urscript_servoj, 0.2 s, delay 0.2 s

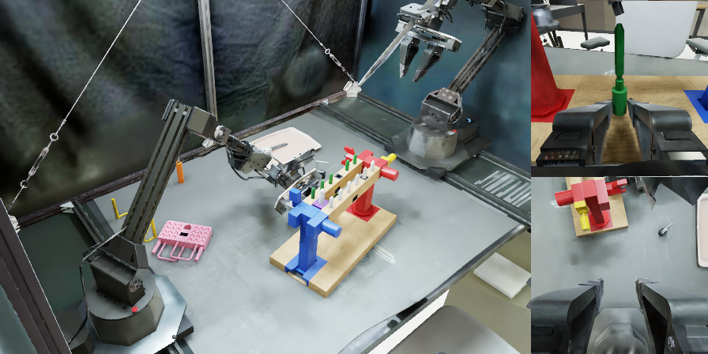R joints -1 -52 28 1 85 0, -1 -293 309, -1 46 -89, 100 0 -1, 28. L joints 20 46 -1 -73 84 134, -46 -16 46, -94 -19 -28, -20 98 1, 14. Camera -573 586 755, 63 -49 -60, -62 -79 0
servoj([-0.0169, -0.9131, 0.4899, 0.0092, 1.4876, 0.0043]) # right
rq_move(142) # right
servoj([0.3549, 0.7946, -0.0161, -1.2734, 1.4612, 2.3317]) # left
rq_move(198) # left

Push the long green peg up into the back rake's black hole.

servoj([-0.0103, -0.8795, 0.4894, 0.0027, 1.4858, 0.0069]) # right
rq_move(143) # right
servoj([0.3501, 0.7882, -0.0136, -1.2862, 1.4670, 2.3424]) # left
rq_move(255) # left
